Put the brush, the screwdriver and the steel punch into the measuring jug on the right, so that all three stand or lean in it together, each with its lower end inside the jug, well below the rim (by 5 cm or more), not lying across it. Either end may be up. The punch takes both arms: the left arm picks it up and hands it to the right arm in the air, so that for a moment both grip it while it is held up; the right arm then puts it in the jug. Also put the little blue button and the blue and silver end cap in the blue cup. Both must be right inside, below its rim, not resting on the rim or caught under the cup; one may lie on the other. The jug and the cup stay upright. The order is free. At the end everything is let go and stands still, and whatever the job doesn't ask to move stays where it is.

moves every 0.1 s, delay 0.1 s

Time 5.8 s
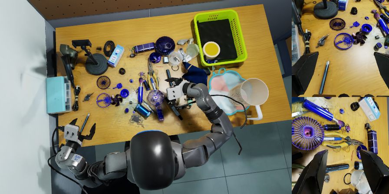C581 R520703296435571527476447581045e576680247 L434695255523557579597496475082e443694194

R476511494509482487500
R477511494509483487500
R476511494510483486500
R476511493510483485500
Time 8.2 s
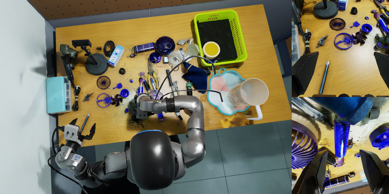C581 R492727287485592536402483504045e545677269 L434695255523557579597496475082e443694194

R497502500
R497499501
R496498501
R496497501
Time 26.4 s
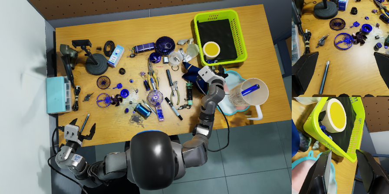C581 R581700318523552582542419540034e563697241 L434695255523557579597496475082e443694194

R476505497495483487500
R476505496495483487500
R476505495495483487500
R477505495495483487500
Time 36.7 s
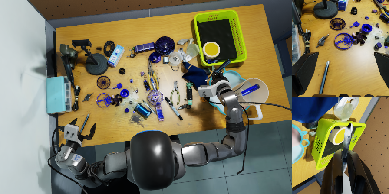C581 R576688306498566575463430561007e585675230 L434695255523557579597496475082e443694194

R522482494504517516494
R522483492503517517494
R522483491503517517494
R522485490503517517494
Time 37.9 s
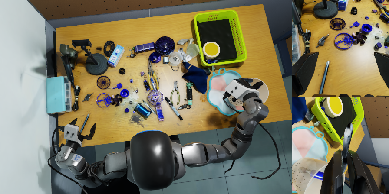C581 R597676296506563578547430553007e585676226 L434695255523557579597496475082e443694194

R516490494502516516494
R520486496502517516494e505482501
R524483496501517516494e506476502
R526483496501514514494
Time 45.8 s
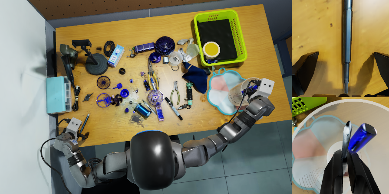C581 R622705292518579558595502468007e582675240 L414735244513595528592499461082e437689197

L502504498
L502504498
L502504498
L502504498
L502504498
L502504498
L502504498499499499460
L502504498499499499460
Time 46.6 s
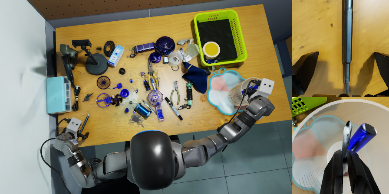C581 R622705292518579558595502468007e582675240 L414736245512595528592500461068e437689197

L503504497499499498460
L503503497499499498460
L503503497499499498464
L503503497499499498481
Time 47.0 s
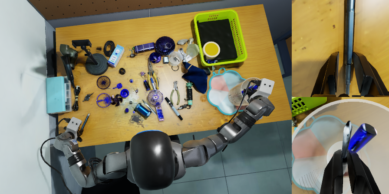C581 R622705292518579558595502468007e582675240 L414736245511595528592501461012e437690198

L504503497499499498490
L504503497499499498490
L504503497499499498490
L504503497
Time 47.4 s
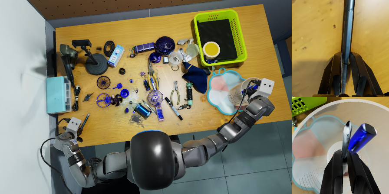C581 R622705292518579558595502468007e582675240 L414736245511595528592501461012e437689197

L504503497
L504480497
L504458497
L510450504503502497490
L517455513507505495490e490478496
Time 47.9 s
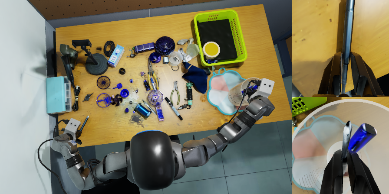C581 R622705292518579558595502468007e582675240 L415726244513596526592498461012e435685196

L532460517509507491490e492481497
L542458520510509488490
L548455523512510487490
L548455521512511487490
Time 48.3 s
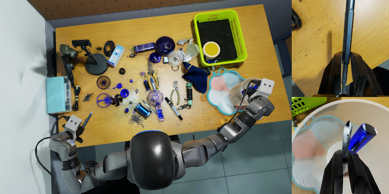C581 R622705292518579558595502468007e582675240 L427713249527591532587491452012e432680197

L547455520513512487490
L547455519513512486490e492490513
L545456518514513486490e492489515
L544457516514513486490
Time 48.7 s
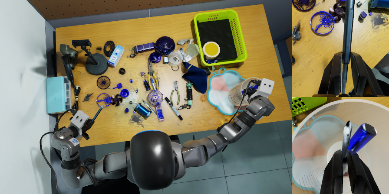C581 R622705292518579558595502468007e582675240 L443697256545580540577487437012e430678202

L540458516516513487490
L536461513515513488490
L533466511514513489490
L531470509514513490490e498499515
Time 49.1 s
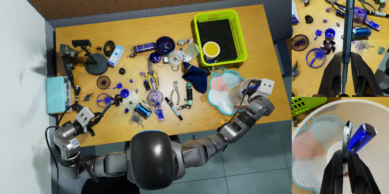C581 R622705292518579558595502468007e582675240 L456683262563563546564492424012e428678209

L530475507514513491490e499502511
L530477506516514491490
L525482506515512493490
L521491504511510495490
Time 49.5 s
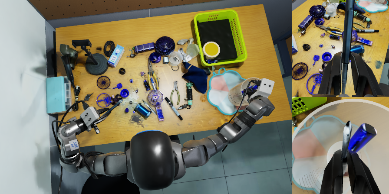C581 R622705292518579558595502468007e582675240 L466675265575548546552501415012e429680214

L519495503509509496490
L517496503509508496490
L517497502508508497490
L517498502508508497490
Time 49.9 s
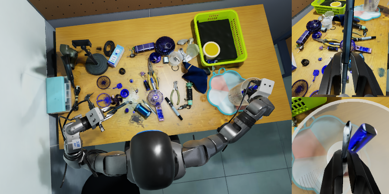C581 R622705292518579558595502468007e582675240 L471674266580540544545508411012e430684216

L516498502507508498490
L515490503506507498490
L514482505505506498490
L514477504502506498490e494482517
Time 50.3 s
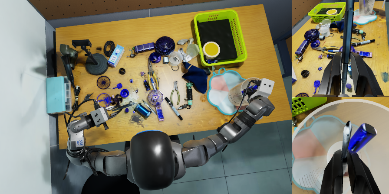C581 R622705292518579558595502468007e582675240 L477671267584536541537516409012e430684220

L513478504500504497490e494480516
L512481503499503497490
L510484502499503497490
L505492501
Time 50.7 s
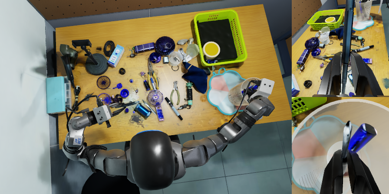C581 R622705292518579558595502468007e582675240 L481665268586535538534517407012e429679225

L502496500
L501497500
L501497500
L501497500
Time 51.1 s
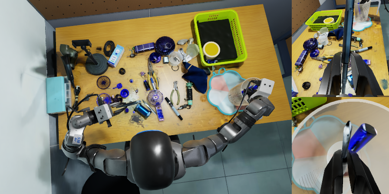C581 R622705292518579558595502468007e582675240 L481664268586535536533515407012e429677226

L500497500
L500497500
L500497500
L500496500
L500497501
L500497501
L500496501
L500496500
L500496500
L500496500
L500496500
L500496501
L500496500
L500498500
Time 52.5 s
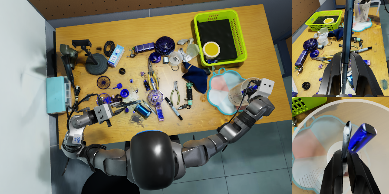C581 R622705292518579558595502468007e582675240 L481664268586534537533515407012e429677226

hold
hold
R500500500500500500536
R500500500500500500536
R500500500500500500526
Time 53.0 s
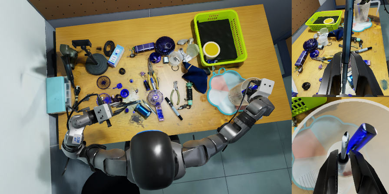C581 R622705292518579558595502468035e582675240 L481664268587534536533515407012e429677226

R500500500500500500507
hold
hold
hold
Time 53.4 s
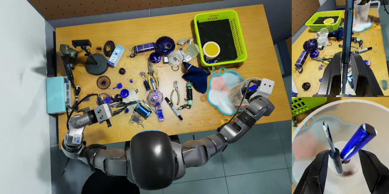C581 R622705292518579558595502468042e583674240 L481664268587534536533515407012e429677226

R498478494
R496455488
R493454487500499501500
R489466491501497502500
R478479499504490504500
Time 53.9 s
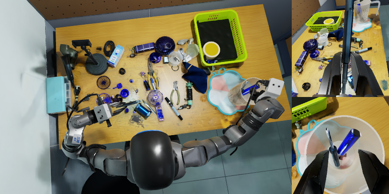C581 R621691288519579558595500469042e585669237 L481664268587534536533515407012e429677226

R471481504507484503500
R464483508510480503500
R460485509511479504500
R458487508511479504500
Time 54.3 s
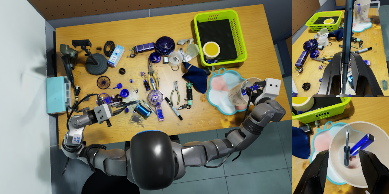C581 R610685290503574567599505490042e586669233 L481664268587534536533515407012e429677226

R459487507510479504500
R459488505510479504500
R459490504509479504500
R458491502509479505500
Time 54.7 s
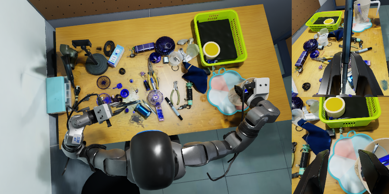C581 R596682292482566573598509516042e585673231 L481664268587534536533515407012e429677226

R458491501509479505500e500504492
R457491499508479506500e500503492
R456490499508478506500
R456488499509478506500
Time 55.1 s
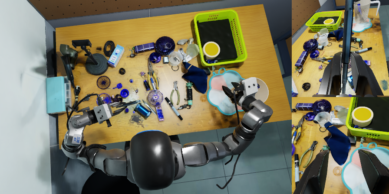C581 R581679292460558571590511542042e585675230 L481664268587534536533515407012e429677226

R457491497508478507500
R456493495507478507500
R457493494506479507500e499504500
R471495495504486505500e501499497
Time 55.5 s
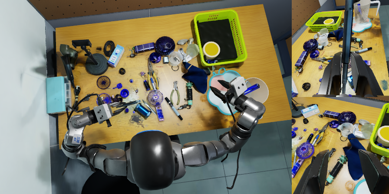C581 R566676292439548563576512564042e584677231 L481664268587534536533515407012e429677226

R471495494503485505500
R466493494505483506500
R473494495504487505500
R472495493503486506500
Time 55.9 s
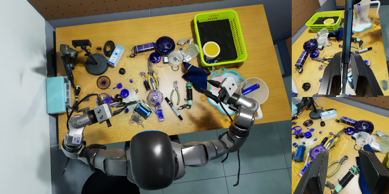C581 R555674290426542553563511577042e583678232 L481664268587534536533515407012e429677226

R468494492503484506500
R473494493503487506500
R472494492503486506500
R467493491503484507500e497502507
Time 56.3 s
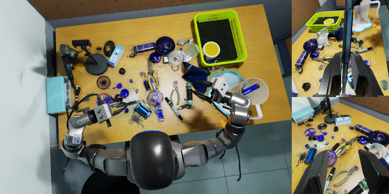C581 R546672288417536543549511587042e582680235 L481664268587534536533515407012e429677226

R472494492503487506500e498500505
R471494491502486506500
R467491490503484507500
R471492492502486507500
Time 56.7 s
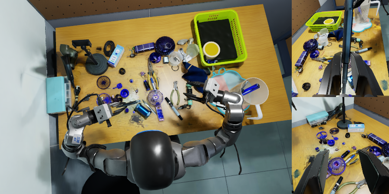C581 R534670285408529528531508595042e580681239 L481664268587534536533515407012e429677226

R471493491502487507500
R467492489502485507500
R471492490502486507500
R470491490502486507500
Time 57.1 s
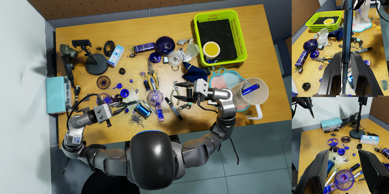C581 R523667282403522513514506599042e576682245 L481664268587534536533515407012e429677226

R467490489502486508500
R470490490502487507500
R470490489502486507500
R468488489503485508500
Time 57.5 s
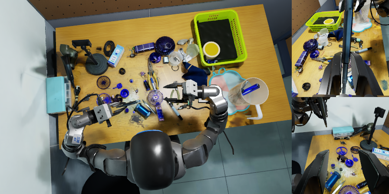C581 R513664279401516498499502600042e571684251 L481664268587534536533515407012e429677226

R471488490502487507500
R471488491502486508500
R469486491503485509500
R475488493502488508500
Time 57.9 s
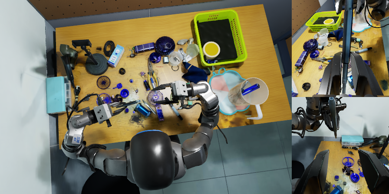C581 R501659274402506480480496598042e564684257 L481664268587534536533515407012e429677226

R479488494503490507500
R478484492504489509500
R477481490505490508500
R480483491503493506500
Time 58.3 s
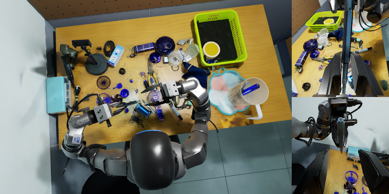C581 R494654271405500468468488594042e557684262 L481664268587534536533515407012e429677226

R484486493502496504500
R487488494500497503500
R492493497
R496496498
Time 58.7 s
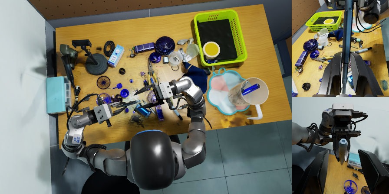C581 R489650269406498465466484593042e553683264 L481664268587534536533515407012e429677226

R499497499
R499497498
R499497498
R499497498
R499497498
R499497498
R499497498
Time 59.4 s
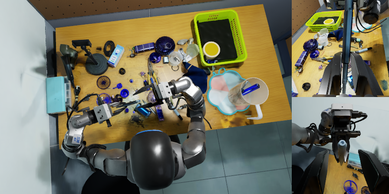C581 R489650269406498465466485593042e553683264 L481664268587534536533515407012e429677226

R500497499
hold
hold
hold
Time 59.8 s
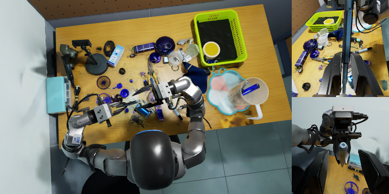C581 R489650269407497464465485593042e552682265 L481664268587534536533515407012e429677226

R500499500500499500460
R500499500500499500460
R500500500500500500473
R500500501500500500490
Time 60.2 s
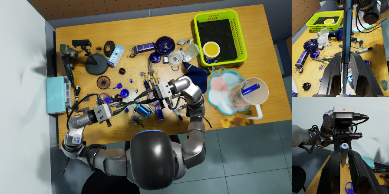C581 R489650269407497463464485592011e552682265 L481664269587534537534515407012e429677226

R500500500500500500490
R499500500500500500490
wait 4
L500500500500500500524
L500500500500500500524
L500500500500500500518
hold
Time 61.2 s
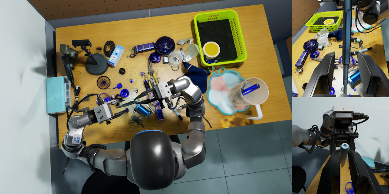C581 R489650269407497463464486592011e552682265 L481664268587534536533515407034e429677226

hold
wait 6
R515482503
R529465505
R531469505500504500490
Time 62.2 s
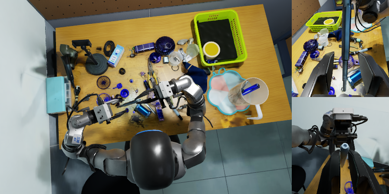C581 R493644270407499464465484592011e554679265 L481664268587534536533515407034e429677226

R525485504500506499490
R527500507502512498490
R533506510505517497490
R537508511506520496490
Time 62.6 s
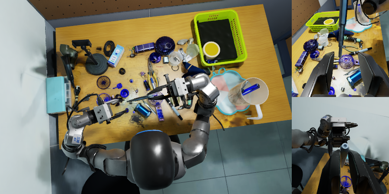C581 R503642273403502478478482596011e562675264 L481664268587534536533515407034e429677226

R536507510507520496490
R535507510506521496490
R535508511506521496490
R535508512506522495490
